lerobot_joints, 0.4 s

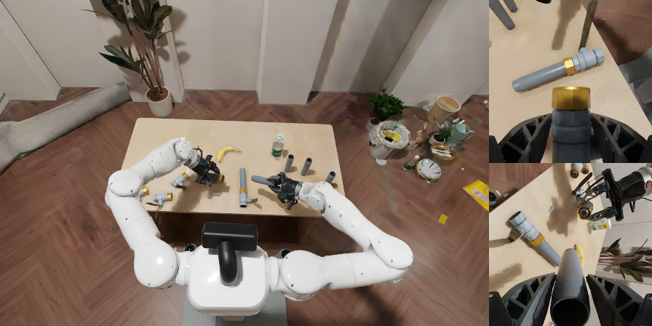R joints -6 -9 -15 -115 -7 -19 16, 430 -141 205, 44 72 -53, 42 36 83, 33. L joints -5 -50 32 -71 -48 -10 -56, 483 115 121, -5 -58 -81, -96 25 -13, 40. Camera -153 -35 1273, 54 1 -84, 6 -100 2
{"right_j1.pos": -6.0, "right_j2.pos": -9.3, "right_j3.pos": -14.5, "right_j4.pos": -115.1, "right_j5.pos": -7.3, "right_j6.pos": -18.8, "right_j7.pos": 15.6, "right_grip.pos": 42, "left_j1.pos": -4.9, "left_j2.pos": -49.9, "left_j3.pos": 31.8, "left_j4.pos": -70.7, "left_j5.pos": -48.1, "left_j6.pos": -9.6, "left_j7.pos": -55.9, "left_grip.pos": 51}

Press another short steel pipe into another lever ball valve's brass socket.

{"right_j1.pos": -10.0, "right_j2.pos": -12.9, "right_j3.pos": -15.9, "right_j4.pos": -114.9, "right_j5.pos": -20.7, "right_j6.pos": -23.7, "right_j7.pos": -2.2, "right_grip.pos": 22, "left_j1.pos": -6.8, "left_j2.pos": -46.4, "left_j3.pos": 30.6, "left_j4.pos": -75.2, "left_j5.pos": -48.5, "left_j6.pos": -11.3, "left_j7.pos": -55.7, "left_grip.pos": 28}
